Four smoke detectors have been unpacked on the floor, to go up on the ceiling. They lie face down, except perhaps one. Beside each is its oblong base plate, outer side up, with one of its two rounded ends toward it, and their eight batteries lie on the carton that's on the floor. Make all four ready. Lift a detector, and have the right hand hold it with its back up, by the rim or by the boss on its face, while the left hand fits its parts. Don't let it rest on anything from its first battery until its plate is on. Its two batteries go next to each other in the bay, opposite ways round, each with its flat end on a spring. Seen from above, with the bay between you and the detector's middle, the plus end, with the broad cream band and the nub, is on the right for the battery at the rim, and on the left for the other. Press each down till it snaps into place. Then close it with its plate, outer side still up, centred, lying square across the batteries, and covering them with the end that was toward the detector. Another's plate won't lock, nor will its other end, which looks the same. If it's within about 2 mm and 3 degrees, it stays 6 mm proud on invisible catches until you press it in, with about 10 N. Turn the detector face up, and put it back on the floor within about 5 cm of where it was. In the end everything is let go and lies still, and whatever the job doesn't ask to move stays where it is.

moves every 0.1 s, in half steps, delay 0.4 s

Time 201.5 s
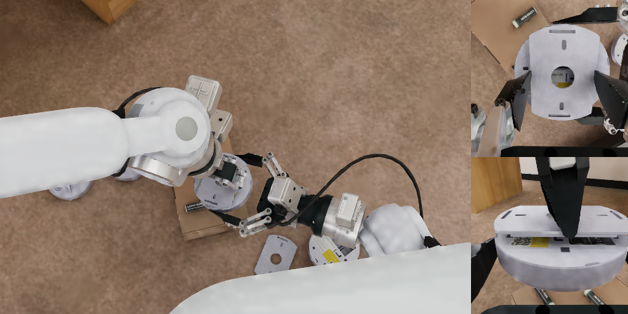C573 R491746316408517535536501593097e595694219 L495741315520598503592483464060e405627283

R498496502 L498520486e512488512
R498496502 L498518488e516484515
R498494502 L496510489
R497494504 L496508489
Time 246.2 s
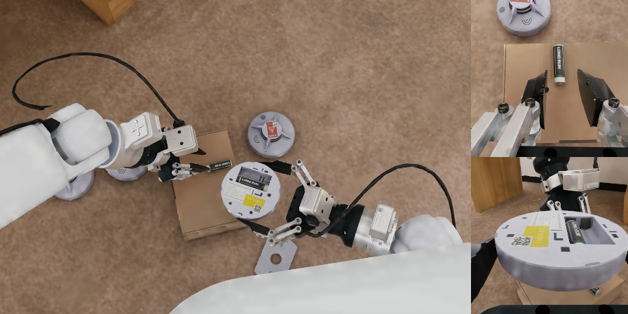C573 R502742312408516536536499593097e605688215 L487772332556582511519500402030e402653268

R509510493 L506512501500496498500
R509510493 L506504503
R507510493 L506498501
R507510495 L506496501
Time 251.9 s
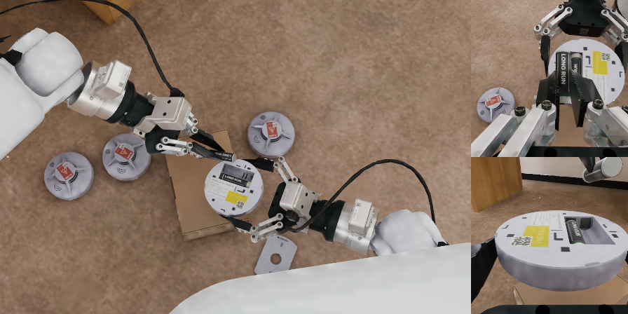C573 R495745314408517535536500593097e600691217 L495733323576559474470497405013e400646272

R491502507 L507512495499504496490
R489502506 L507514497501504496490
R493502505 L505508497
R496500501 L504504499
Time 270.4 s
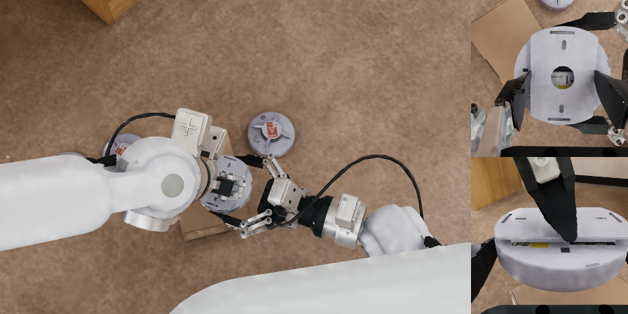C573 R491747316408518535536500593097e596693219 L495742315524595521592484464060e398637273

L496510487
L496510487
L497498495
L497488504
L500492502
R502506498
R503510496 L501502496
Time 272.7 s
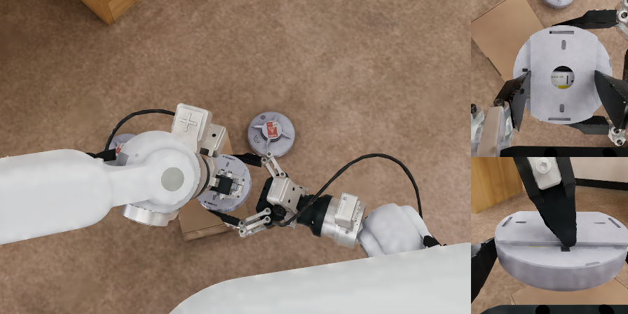C573 R490746316408517535535500594097e595694219 L495741315523595519592485464067e398636274

R498496502 L497500504
L497470504
L500440502
L504446503507516495488
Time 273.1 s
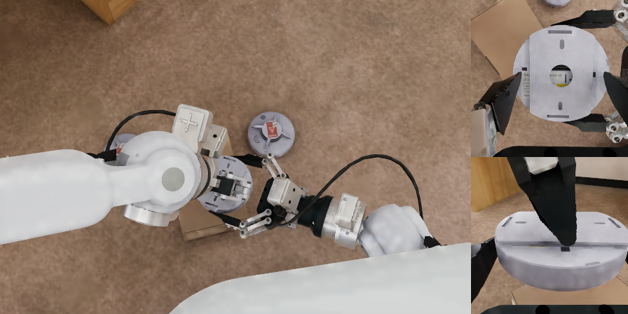C573 R491746316408518535535500594097e596693219 L495741315524595519592484464078e398635274

L502470498511530492488
L495484493511532492491
L497482493511534492500e475458478
Re511496506 L493484493513532492500e479452481
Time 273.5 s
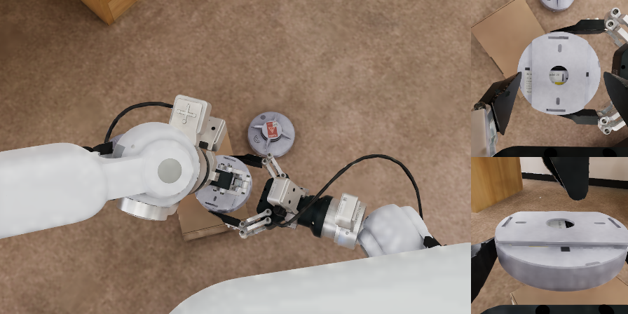C573 R490746316408518535535500594097e595694219 L495734316525595520591484463077e397632273

Re513496508 L489484494515532492500
L486490488515532492500
L481492489515530492500
L480500487515530492500e480472471
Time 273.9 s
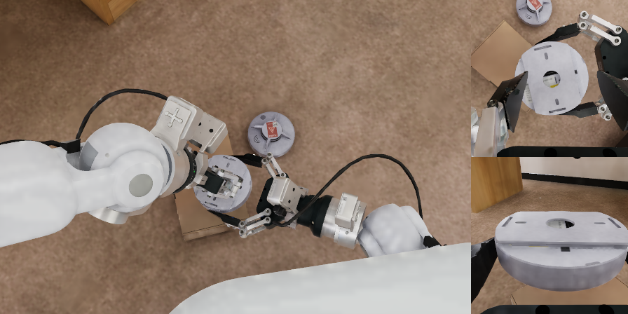C573 R490746316408517535535500594097e595694219 L496730316535591521580483443067e392627269

L479504489517530492500e484474473
L477512489519528495500
L477512491519526493500
L479512491519526493500
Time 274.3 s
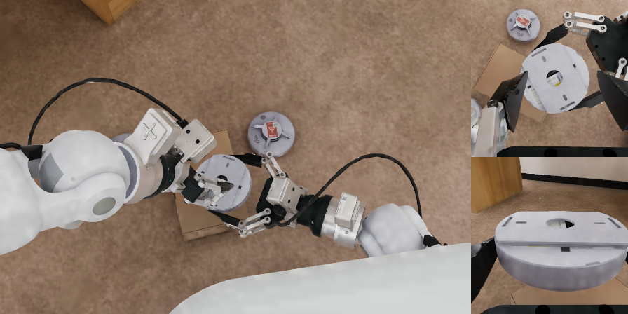C573 R490746316408517535535500593097e597693220 L494727314547585523560487421067e386621261

L477516493521526495500
L479516491521526493500
L479518489521526493500
R500500500457508516490 L477520491523524495500
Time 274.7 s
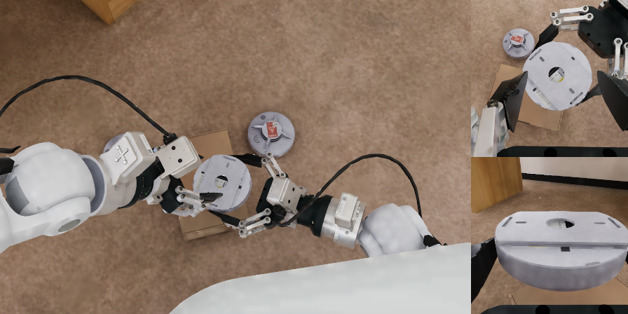C573 R490746316408517535535500594097e597693220 L491727313558578524541498409067e383618255

R500500500416516532490 L479518491523522493500e493518479
R500502500406518536490 L479518491523522493500e493520479
R503504496406518536490e484504487 L479518495525522494500
R502504498406520536490e484502485 L481518495527520494500
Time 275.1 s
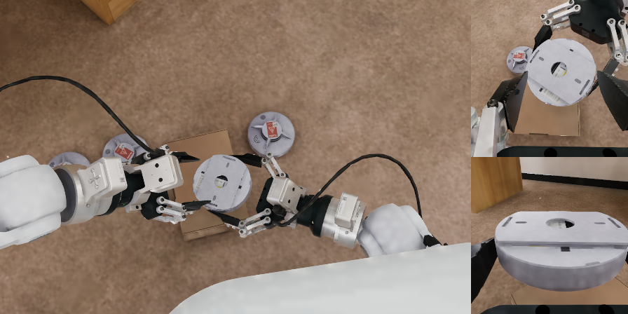C573 R490746316408517535537507593097e596693220 L488729311567570524521513403067e382619251

R501506496406518535490 L481522495527520494500
R499504494406518536490 L483524491527520494500
R500500498406518536490 L486524496529518496500
R502500500446512522490e528494512 L492516497516510498500
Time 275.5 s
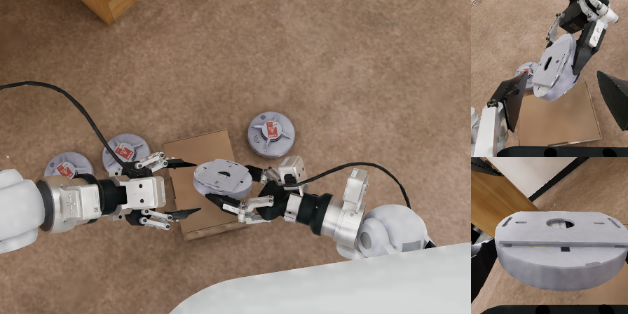C573 R490745317408517535536573559097e593694218 L486731310575561525505532405067e381623249

R501504492449506519490e558488529 L500512500515508496500
R499504492429510526490 L508510501521512495500
R498506490440506521490 L504516499517510496500
R496502489442506522490e531490521 L505510505519510497500e506528501
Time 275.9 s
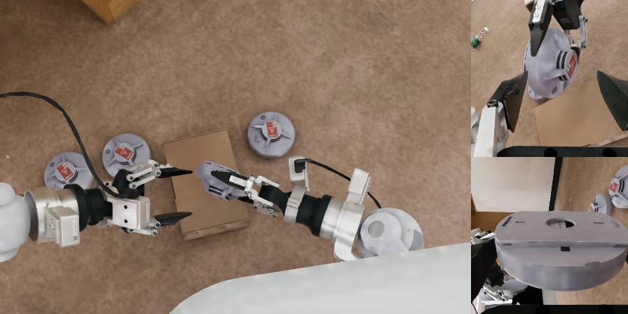C573 R490745317409517537517599497097e589695215 L483735308581553525494550414067e382627249

R499500496433510526490e522492515 L509508505523512495500e508530501
R499500494440510521490 L510506503519510495500
R499500496472504510490 L504506503508504499500
R499498496e509496507 L500504502
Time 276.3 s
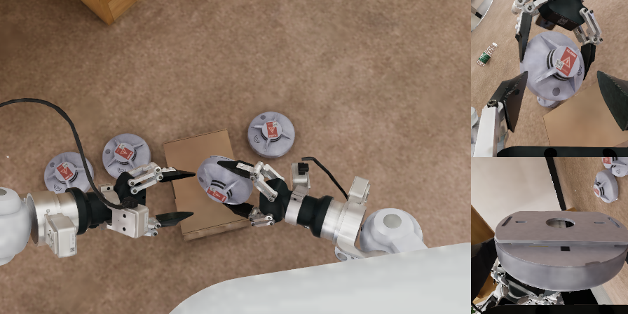C573 R491746317408517536499589455097e597693219 L484737308584547526489562422067e383631250

Re509496507
hold
hold
hold
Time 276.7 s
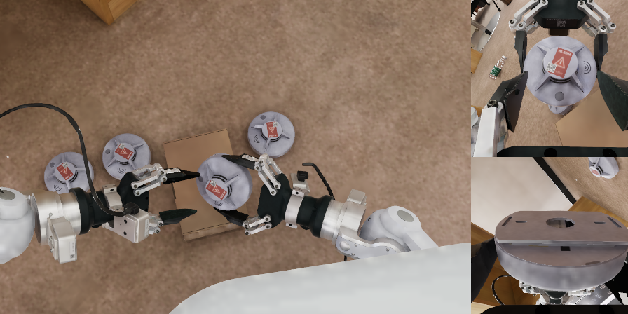C573 R490746317408518535486569429097e599692221 L485737309587542526487570429067e384635251

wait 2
L514508502
L525514506498500498500
L527514508
L511508508
L509506507498498500500
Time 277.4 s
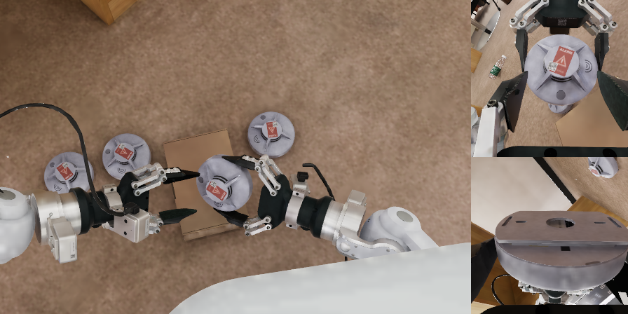C573 R491746316408518535486570429097e601692222 L486738309587543526487569429067e384635251

L511508508
L514508504
L510508503
L509508505
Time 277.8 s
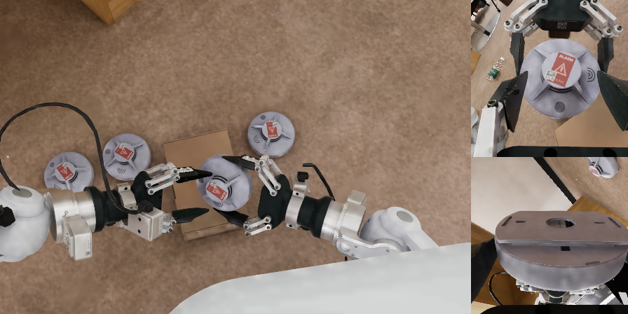C573 R491746316408518535486570429097e601692222 L490740310587542525488569429067e386638254

L511506506
L507504505
L502502502500500500460
L497502504500500500460
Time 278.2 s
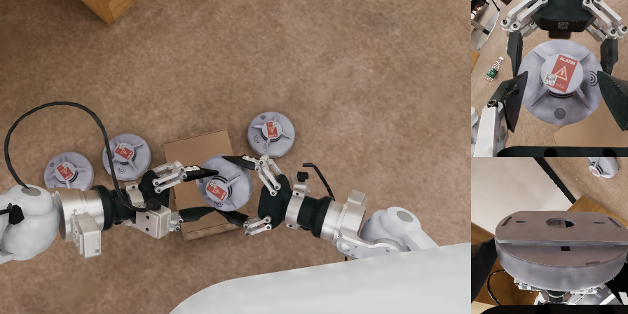C573 R491746316408518535486570429097e601692222 L493741311587542525488568428067e387639256

L498500502500500500460
L498500502500500500460
L498500502500500500460
L498500500500500500460
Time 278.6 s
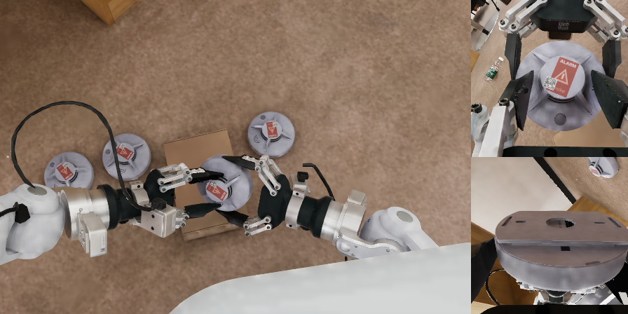C573 R491746316408518535486570429097e601692222 L495742311587542525488568428056e388640257

hold
hold
hold
hold
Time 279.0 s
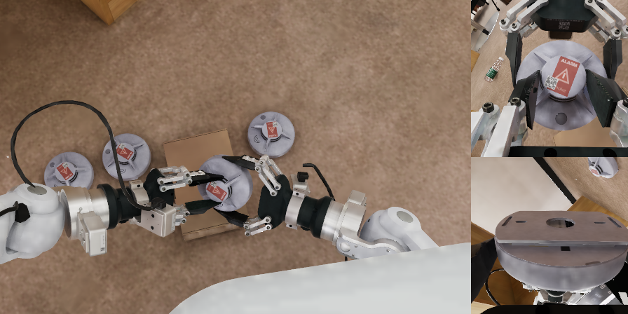C573 R491746316408518535486569429097e601692222 L495742311587542525488568428045e388640257

R500498500500500500514
hold
hold
hold
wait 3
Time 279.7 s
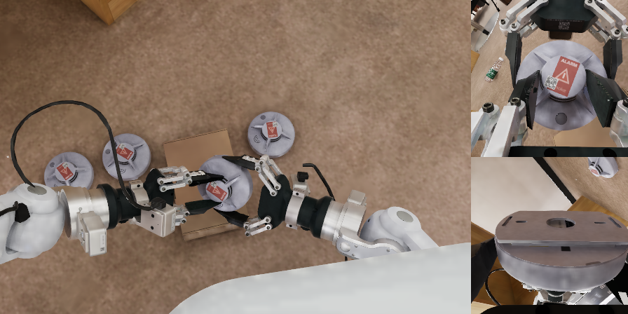C573 R491746316408518535486570429097e601691222 L495742311587542525488568428045e388640257

R528494490
R554490478
R549498483e560468507
R549498483e568462516
R557496472
R546500477
R520508487e534478515 L528500518490492502490
R505504497e528484528 L552500534479484505490
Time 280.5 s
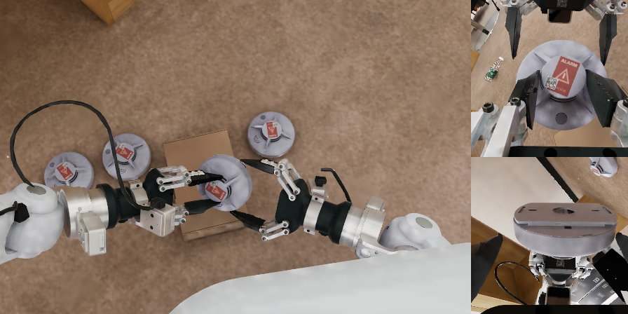C573 R499743314408516536485569430098e609687221 L494742311587542525488568428045e388640257

R501508494 L561488527482490501490
R501506496 L559490527482490501490
R500506498 L559496537479484503490
R502506500e519488525 L558488529486488500490
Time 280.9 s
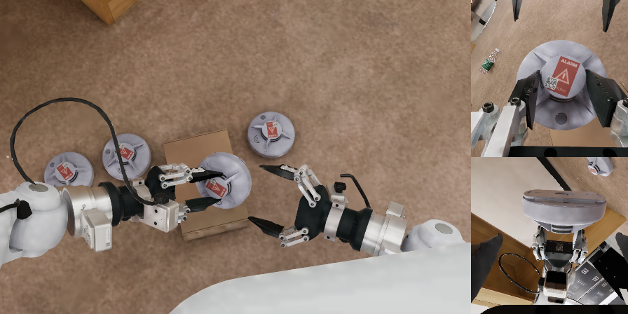C573 R505742311408517536485569430098e617682222 L496744314584546527490564423045e389640259

R530498490e539468522 L553492526486490500490
R556494476500500498500 L550504530483486504490
R567488472 L557500535484486502490e527524522
R565482469498504500500 L556506531484484502490e530532519
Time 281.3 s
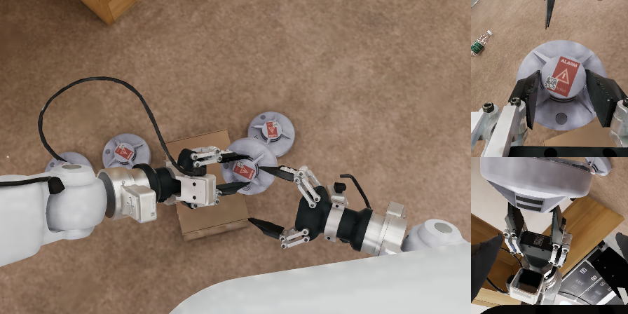C573 R505742311408517536485569430098e620680224 L507743321580552529497552414045e394641266

R566474476e558432505 L552516532484482502490
R564472475500504500500e558426515 L552516528484484500490
R560470475 L548522529484482502490
R559466472498502498500 L544530529484482502490
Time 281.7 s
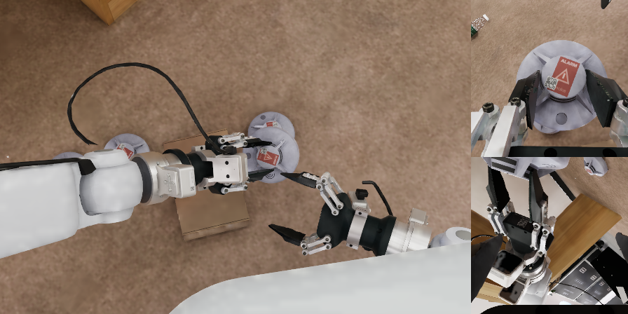C573 R515740307408517536485570430098e628672225 L516745327575558531506540409045e399644271

R558460478500504498500 L545530527486482502490
R534478487533496485500 L542540531486480502490
R511496492563488471500e509484507 L548542531484478502490
R502498502556492478500e506492513 L539536526486482502490e546546503
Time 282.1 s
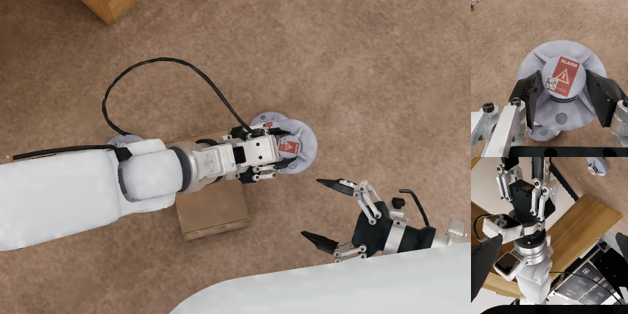C573 R528733303409517539484570431098e637660226 L526750333570563533518529406045e407650276

R500498498556490476500 L538534528488480500490e549546499
R502500500569488470500 L540544532486476502490
R502496500556490476500 L539536522488480500490
R502496500558490476500 L533540523490480501490
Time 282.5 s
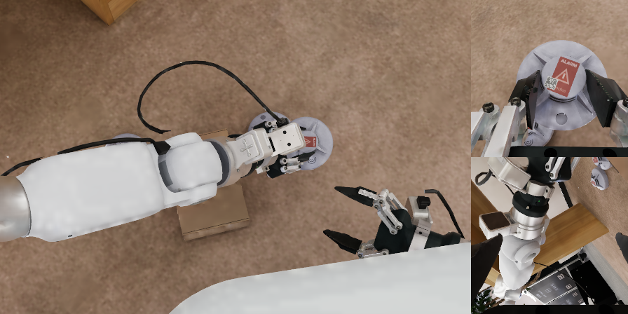C573 R534730301410518540495586450098e642652226 L533758337564568534530519407045e416657279

R501498496571486470500 L528556526488474502490
R501498496556488476500 L530544519488480500490
R500498498556488476500 L522548515490480501490e554544480
R500496498569486470500 L513562520488474502490e561552471
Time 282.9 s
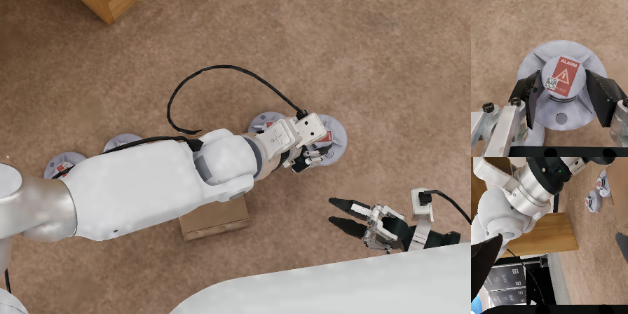C573 R534730301410518540519598498098e642652226 L541767343557573537545510411045e428667280

R500496498556488476500e497504491 L517556507488478500490
R499494496565486473500e496504489 L511546508496488499490
R499496496584482466500 L501552510
R497496491590480463500 L500544502
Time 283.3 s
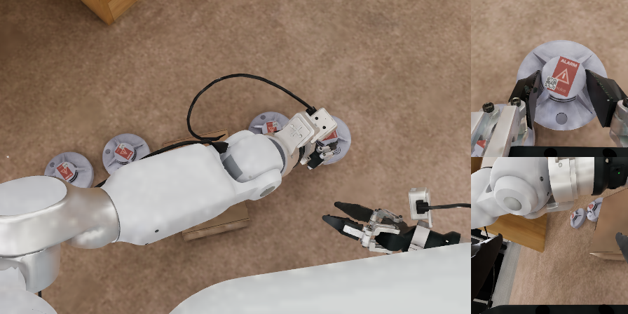C573 R534730301410518540537581545098e642652226 L546778347550577539559503419045e439675278

R497498493591482461500 L500528500
R497498491550488479500 L504508503500500500521
R495494491509496497500e494508483 L506500499500500498521
R497498491e494506485 L507498497500500498519
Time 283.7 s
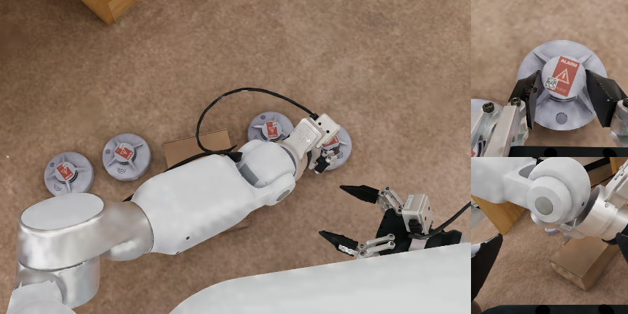C573 R534730302410518540544542579098e641652225 L547788348547578541565500424045e448680275

R496498489 L507500497498500500507
R496500489 L504500499
R494500489 L504498499
R497500493 L504498501
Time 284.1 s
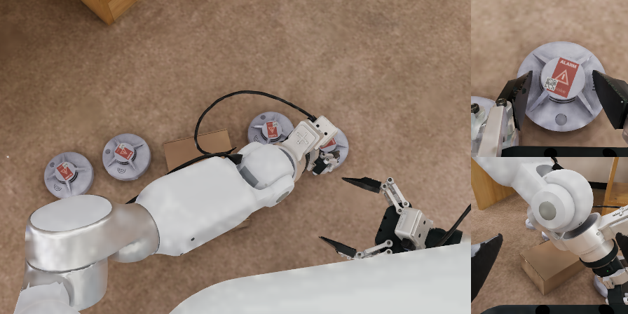C573 R534729302411518541542500591098e641653222 L547791348547578541565500424061e451681274

hold
hold
hold
L486476488
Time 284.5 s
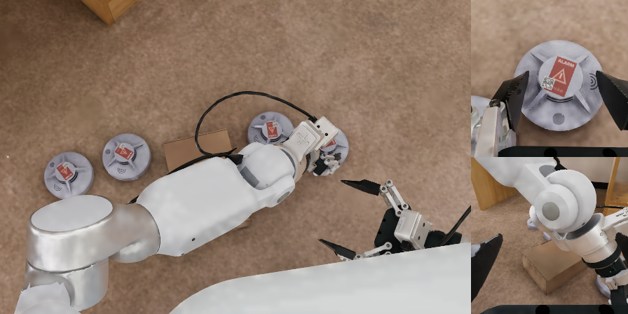C573 R534730301410518541541500591098e640654221 L547791348547579540565500424065e451681274

L471452476
L468442473e422496478
Re490512482 L476440468e431496476
Re487514478 L479440465
